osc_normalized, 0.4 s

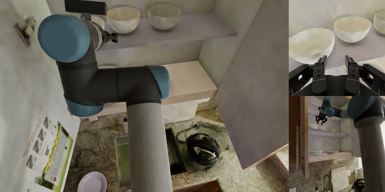R 663 28 1186, 87 -17 -47, -23 -97 -8, 38. Camera 147 5 1455, 63 -16 -76, -24 -97 0

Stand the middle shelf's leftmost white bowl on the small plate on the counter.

[0.088, -0.001, 0.108, 0.092, 0.013, -0.078, 0.10]
